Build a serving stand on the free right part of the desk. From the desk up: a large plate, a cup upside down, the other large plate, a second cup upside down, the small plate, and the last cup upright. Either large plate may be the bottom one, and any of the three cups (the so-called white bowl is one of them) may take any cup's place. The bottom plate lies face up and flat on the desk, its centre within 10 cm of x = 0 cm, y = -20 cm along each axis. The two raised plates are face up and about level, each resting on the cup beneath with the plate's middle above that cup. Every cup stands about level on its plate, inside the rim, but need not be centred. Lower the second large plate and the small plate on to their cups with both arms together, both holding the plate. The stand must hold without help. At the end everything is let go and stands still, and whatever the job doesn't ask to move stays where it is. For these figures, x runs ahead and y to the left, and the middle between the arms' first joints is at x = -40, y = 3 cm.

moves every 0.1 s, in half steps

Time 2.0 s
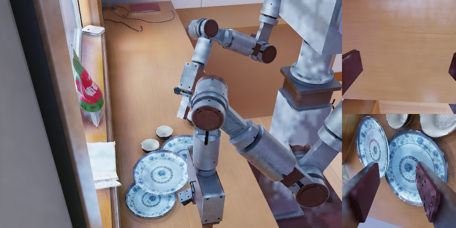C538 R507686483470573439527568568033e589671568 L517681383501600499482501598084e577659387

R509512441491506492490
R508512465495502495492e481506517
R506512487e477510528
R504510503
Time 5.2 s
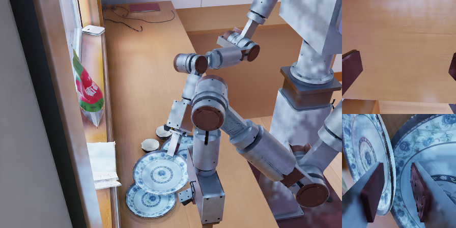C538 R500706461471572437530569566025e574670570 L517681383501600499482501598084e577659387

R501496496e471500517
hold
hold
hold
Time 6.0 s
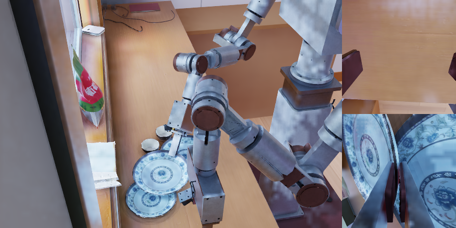C538 R500705461471572437529569566003e570670572 L517681383501600499482501598084e577659387

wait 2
R500490500 L496502513500504500500
R500480500 L493504525502510500500
R498466512e472498519 L489508551504520501500
R497458526500496500497e464500532 L484512576504530501500
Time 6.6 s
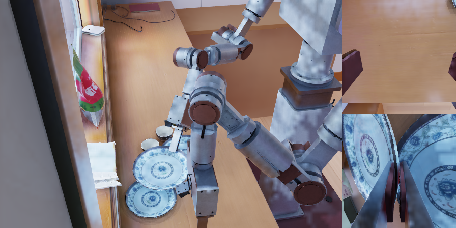C538 R500700462471572437530569566003e567670575 L515682390500600500493500600084e576659390

R493466560500488500497 L479514596504538503500
R495478586500484498497 L477516608504542503500e489500525
R492494610502482498497 L476518611506542503500e486496524
R492504623500478500497 L476518611506542503500
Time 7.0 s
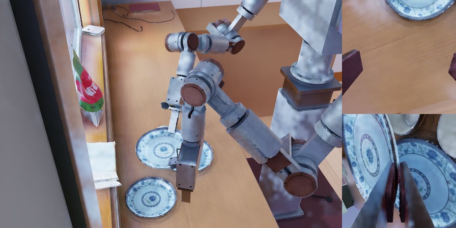C538 R499696481480572434520569570003e562671590 L510685413499600504525497597084e574659396

R489506626500478500497 L476516611506542503500
R489508628500480498497 L476516611506542503500
R491506626498480500497 L476516611503542505500
R491504626498478500497e503496584 L476516611503542505500
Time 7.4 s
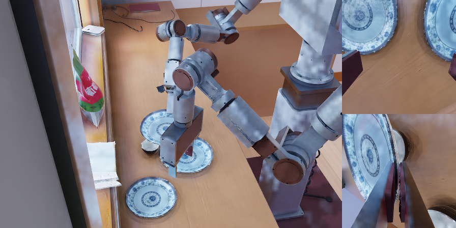C538 R497696508492572431507570571003e560672612 L505690438498600507555495584084e569657404

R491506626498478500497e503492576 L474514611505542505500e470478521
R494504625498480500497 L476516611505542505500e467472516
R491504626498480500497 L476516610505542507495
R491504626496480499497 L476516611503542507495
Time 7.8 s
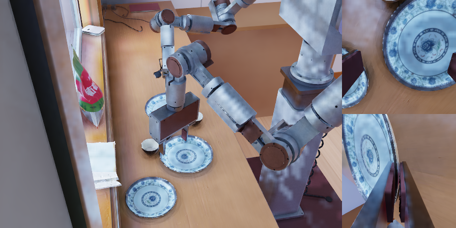C538 R496697535504570429495571570003e560669629 L500693462497599512579495561082e562651410

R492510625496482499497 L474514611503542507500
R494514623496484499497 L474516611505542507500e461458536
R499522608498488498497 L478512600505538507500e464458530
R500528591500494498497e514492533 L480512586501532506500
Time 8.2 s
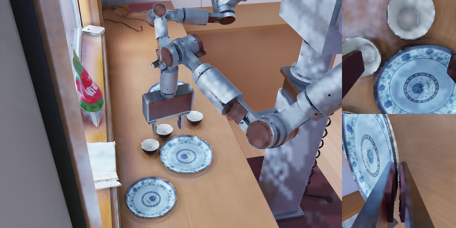C538 R495701559512569428487573567003e560664642 L495697484496599515594498534081e556644418

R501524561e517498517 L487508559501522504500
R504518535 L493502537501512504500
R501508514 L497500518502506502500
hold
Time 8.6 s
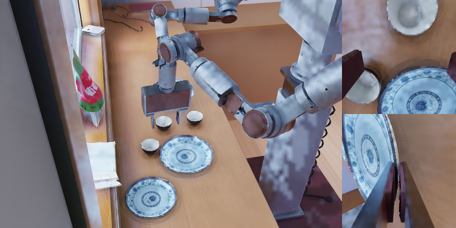C538 R496704566513569429487573568003e563664644 L494698491496599516597500526081e554641423

hold
hold
L498492514506502501500
L497486528512506502500
L495488538518510503500
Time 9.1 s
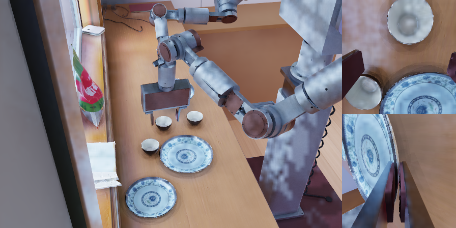C538 R496704566513569429487573568003e563664644 L493696495495597522597500522081e554641423

L494490546521510506500
L496496536515508505500
L498504522510506502500e494496487
L500504510e492494486
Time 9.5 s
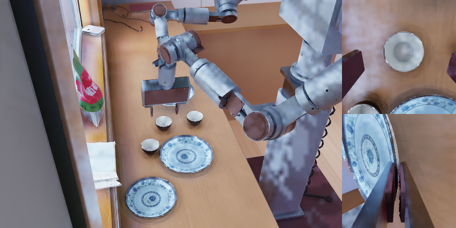C538 R496704566513569429487573568003e563664644 L493695503494594533599500517081e554642422

hold
hold
hold
R500508500 L498508502
R500514500498498502497 L499518506
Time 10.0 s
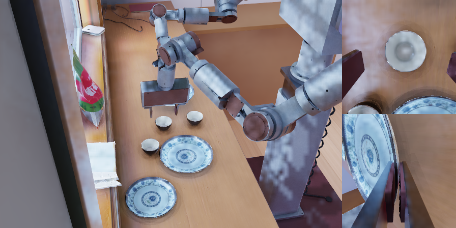C538 R495705566512569428486573567003e563664644 L492696503494594534599500517081e554642422

R500522502 L498534512
R502530502500498502497 L498548514
R502528500500496502497 L499546516500500500493
R500526500 L497542516500498500493
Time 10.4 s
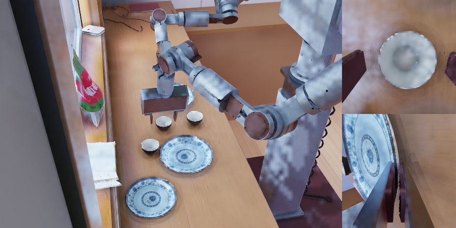C538 R495711567513568428484573566003e564665643 L491706505494594533598500518076e556643424

R500516500 L498528510500500500495
R500508500 L499512504
R500504500 L500504502
hold
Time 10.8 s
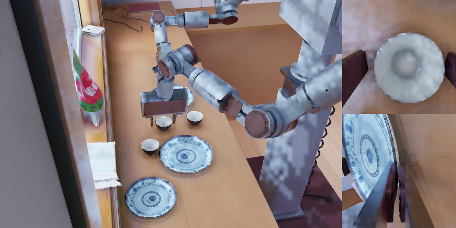C538 R495712567513568427484574566003e563665643 L491708506494594533599500517074e556643426

hold
hold
R500502500500500502514 L500500500500500500467
R500502500500500502510 L500500500500500500467
L500500500500500500482
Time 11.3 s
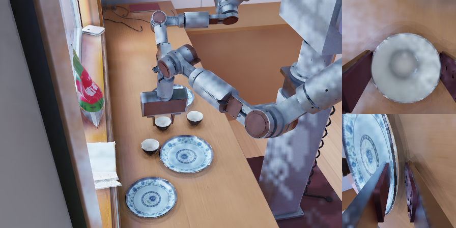C538 R495712567512568427484574566013e564665643 L491708506494594533599500517060e556643426

L500500500500500500482
L500500500500500500482
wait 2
R499496504 L500492500
R498490510 L500480500
R496478520 L502462500508500501490
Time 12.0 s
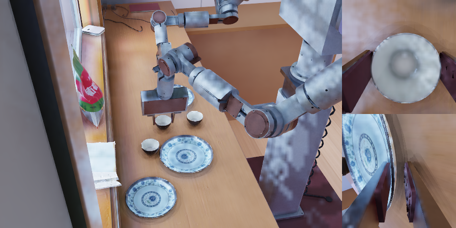C538 R495711568513568428484573566013e564665644 L491705507494594535599500517060e556644425

R495470528 L504448501516500503490
R493454525498500500500 L506444503530500505490
R494440521494500499500 L507444505543500508490
R496434489482500497500 L510450502552498507490e549552419
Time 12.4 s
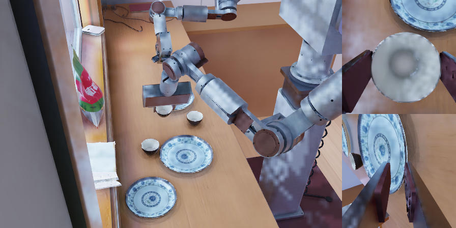C538 R494701572513565425484576563013e562663646 L493692509490581558599501517060e562651415

R499432459473502493500 L511450504557498508490e559552423
R501436427463502491510 L512454500557500510490
R503440405453500490510 L512454502557500508490
R504440397449500489517 L514456502558498506490
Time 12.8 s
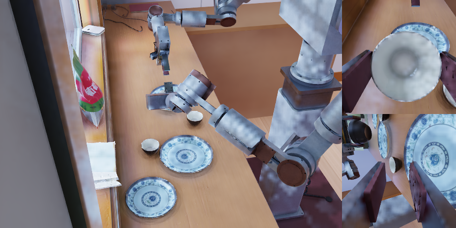C538 R494687556516539409490592538027e561666636 L495681510485547587599501516060e575662404

R502442397449502489514 L514452502557498508490
R505440395449502489519e506528399 L513452504557500508490
R505440395449500489515e505522391 L511448506560500507490
R505446405455500490518 L511454506554498508490
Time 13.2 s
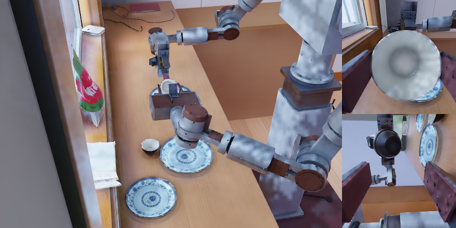C538 R495675534517502402499600501056e562672617 L497670510482505598598502518060e587668407

R503452417461500491514 L511458504546500506490e519510532
R502468445472500495519 L508472503532500504490e503502515
R502480468483500495515 L504486501518500499490
R501488486492500499500 L502492500508502499490
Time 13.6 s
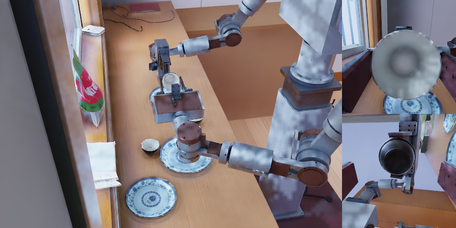C538 R495669524517484403503599484079e563672606 L498665510482484597598500518060e589670412

R501496496
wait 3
R502498490
R504496480500498500500
R507494461500496500500
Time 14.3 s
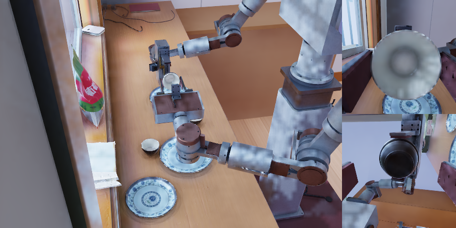C538 R496667521518482403502598483079e562672604 L499665511483483597598500517060e589669412

R510490445500494500500 Le496498479
R510490445 Le494498475
R509490453
R505494470
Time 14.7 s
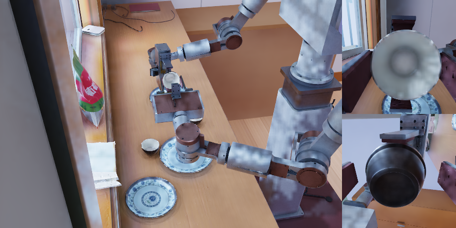C538 R498666510520482404503598483079e562672598 L499665511483483597599500517060e588669410

R502498486
R501500494
Le495498483
R500500500500498500460 Le497498483
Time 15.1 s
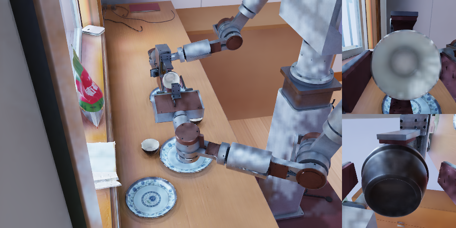C538 R498665509520482404503598483070e562672597 L499665511483483597599500517060e587669409

R500500500500498500460
R500498500500500500479
R500500500500500500481
R500500500500500500481
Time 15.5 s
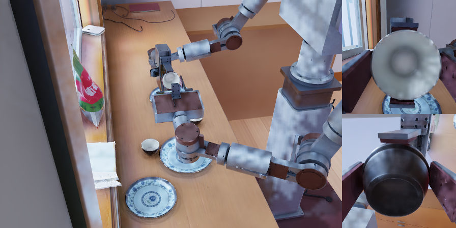C538 R498665509521482404503598483059e562672597 L499665511483483597599500517060e587669408

R500500500500500500481
L500500500500498500517
L500500500500500500517
L500500500500500500508
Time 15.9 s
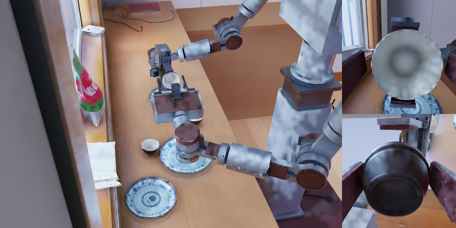C538 R498665509521482404503598483059e562672597 L498665511483483597598500518076e587669408

hold
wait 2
R498502510502500500490 L502502490
R496506520506500501490 L504504480
R496518532520500504490 L509510459497502493500
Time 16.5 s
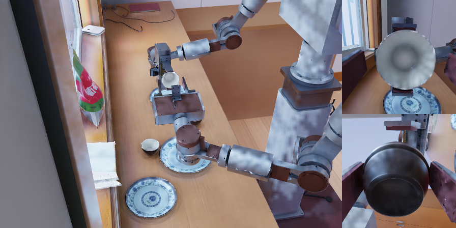C538 R498666511521487403502599487059e561672600 L499666508483484597598499518076e588669405

R497526540531500508490 L513516439496502489500
R498534544545500510490 L517530426489502472500
R500538545557500510490 L520538420484502454500
R500540545561502513490 L521546414477500445492
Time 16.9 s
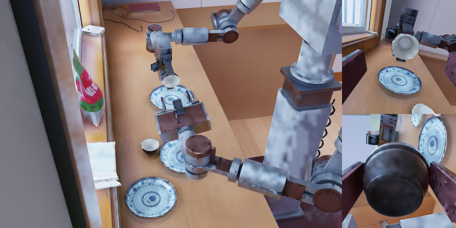C538 R498673519521518404497598517059e560671611 L502670494482493598596479517076e592669391

R500538545560500515490e476486542 L523550419475500437492
R500540545559500513490e468482531 L521552414473494434487
R498540544559500513490 L523548417473490434489
R498538546560500515490 L523548417473486436486e509456414
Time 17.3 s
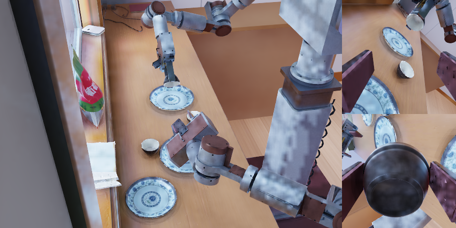C538 R499683529517565426488576564059e552667620 L508683474482525595568433530058e594659364

R498536546560500515490 L521548416473480436488e507456426
R498536544561500513490 L523548419474476439485
R498534542560500515490 L521548416474474440488
R500534543558500515490 L520548420473470444486
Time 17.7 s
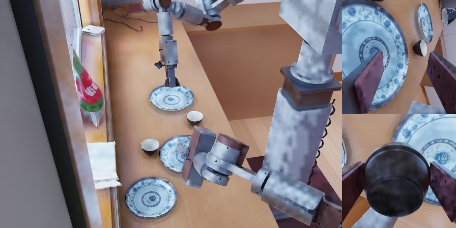C538 R499691540508593463483538591059e541661619 L513694457484552584521419554039e594649350

R500536545559502513490 L520548422473470448489
R500538536549502511490 L517548438479474460485
R497536528539500509490e488496465 L512546455485480473488e509502496
R499528516523500506490e498502475 L508536477493490484491e511514508
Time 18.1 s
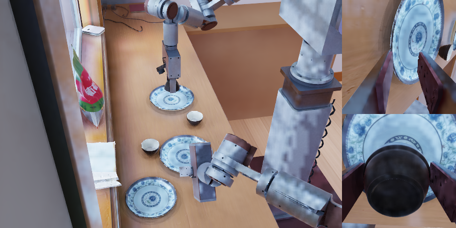C538 R499699547501600496482504598059e536658613 L516703444487567573490426566021e594644344

R501520506511500504490 L505526493497498495494
R502512502 L502512498
hold
hold
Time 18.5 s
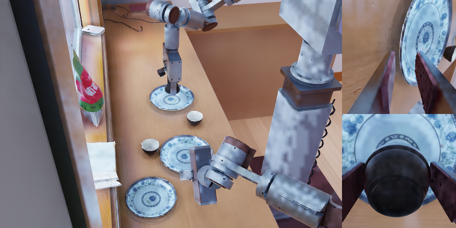C538 R499701548499600499482500598059e536659612 L516705444487568572488427567018e594645345

hold
R498506500 L497504504
R498514500 L495508507
R498530500 L494514513
R498542500 L493520519
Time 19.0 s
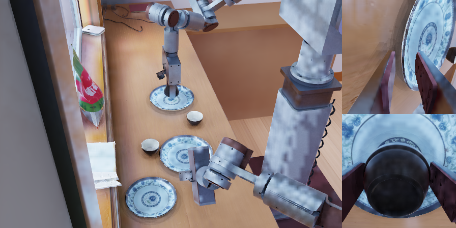C538 R498705547499600499482501598059e538659612 L515708446487568572488427567018e594646347

R500540500 L494518519
R500536498 L497514518
R500522500 L498510512e503516517
R500510500 L497504506e506514513
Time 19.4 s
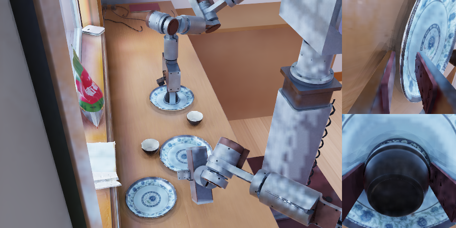C538 R498712547499600499482501598059e540661613 L514711449487568572488427567018e593649351

hold
hold
hold
hold
R500500500500500500517 L500500500500500500482
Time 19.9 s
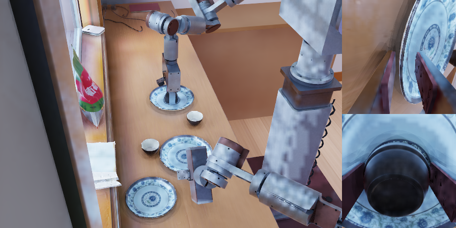C538 R498712547499600499482501598059e540661613 L514711449487568572488427567018e593650351

R500500500500500500517 L500500500500498500482
R500500500500500500508
hold
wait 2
R500490500 L500490500
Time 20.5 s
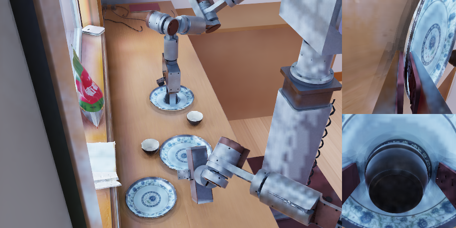C538 R498712547499600500482500598075e540661613 L514710449487568572488427567004e593650351

R500480500 L500480500502500500497
R501462506496500499500 L499462508
R498444510492500499500 L499448514502502498497
R493442525478500496500 L492446543
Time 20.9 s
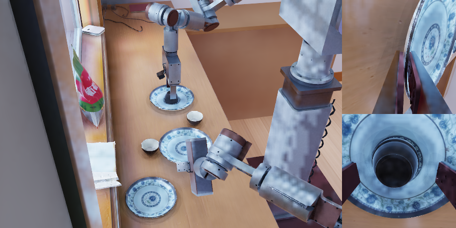C538 R498703548500600494481506598075e539660616 L514703452488567573488426566004e591649352

R493442537467500494500 L489452573502500500497
R490450555455502492489 L484464603e465534571
R489460563447502488489 L482474621e460546598
R490464569445502488482 L482476633
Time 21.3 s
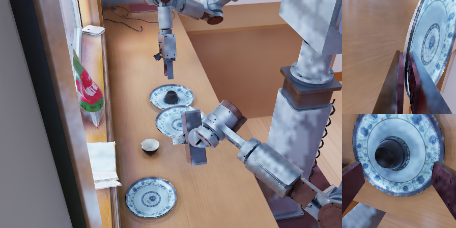C538 R496692559507591459482541589061e547660633 L511695474487567574488425565004e583654367

R490464569443502490485 L482478633
R491464561449502489481e552506548 L479478630
R492470555457502490485e540506527 L480476633e471530637
R494480535471502493480 L481480631e484530647
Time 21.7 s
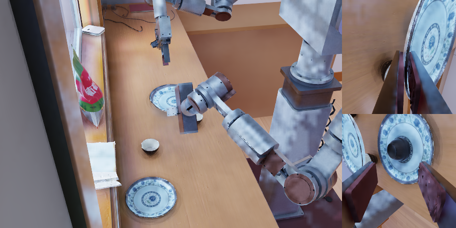C538 R494685572512571430487571569034e557661644 L506691502487567573489426566004e573658391

R498490522483502495484 L484482635
R498494510492500499494 L484492621
L486502603
L490504569e496496568
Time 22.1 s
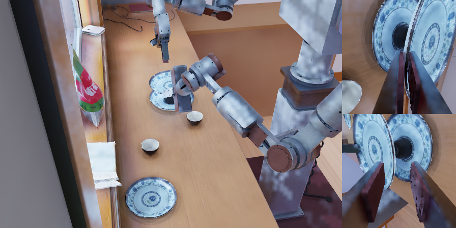C538 R493684574513566426488575565024e558661645 L503691526488567573488426566004e569658412

L495504542e504502545
L498502520
L499500504
hold
